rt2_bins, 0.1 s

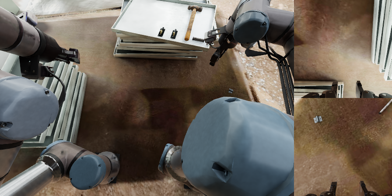R 527 -302 246, 0 0 -100, -76 65 1, 38. L 375 306 401, 45 3 -89, -2 100 3, 31. Camera 75 0 750, 41 5 -91, 6 -100 -3

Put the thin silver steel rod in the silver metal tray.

0 108 123 117 128 127 109 144 128 128 128 128 128 128 163
